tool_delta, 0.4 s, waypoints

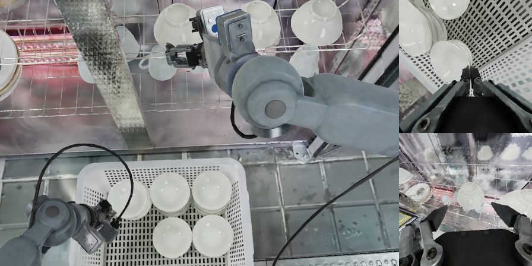R -17 617 461, -36 57 73, 91 7 40, 101. L -242 1081 200, 23 94 24, -64 33 -69, 2. Camera 1193, 0 92 38, 100 0 0

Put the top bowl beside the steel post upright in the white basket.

R504505510495499496501 L500496510501500500498
